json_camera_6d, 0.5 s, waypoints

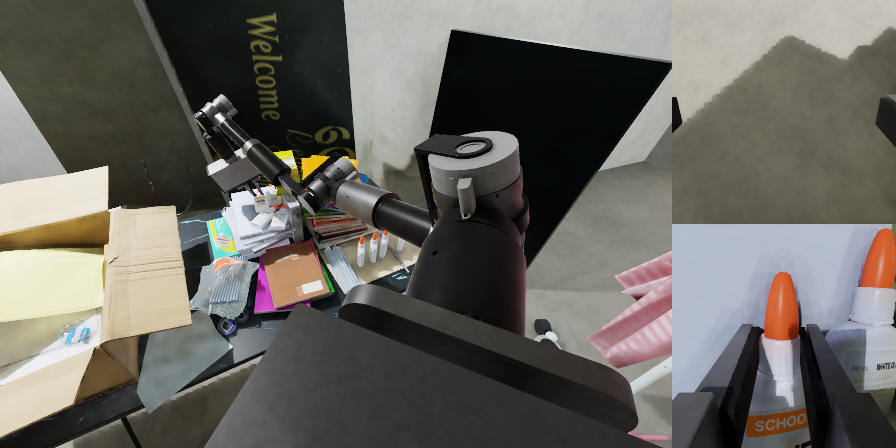R -252 -99 1027, 26 52 81, 88 -47 1, 15. L -698 909 530, -68 28 68, 41 -62 67, 82. Base. Head -66 41. Camera 742, 0 -75 -66
{"right": {"position": [-0.252, -0.099, 1.027], "rotation": [-0.387, -0.716, 0.581, 0.884, -0.468, 0.013], "gripper": 0.015}, "left": {"position": [-0.698, 0.909, 0.530], "rotation": [-0.606, -0.735, -0.304, 0.412, -0.617, 0.670], "gripper": 0.082}, "base": [0.000, 0.000, 0.000], "head": [-1.148, 0.720]}

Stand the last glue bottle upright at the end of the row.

{"right": {"position": [-0.230, -0.148, 0.930], "rotation": [-0.464, -0.770, 0.438, 0.886, -0.409, 0.218], "gripper": 0.000}, "left": {"position": [-0.698, 0.909, 0.530], "rotation": [-0.606, -0.735, -0.305, 0.411, -0.617, 0.671], "gripper": 0.082}, "base": [0.000, 0.000, 0.001], "head": [-1.146, 0.720]}
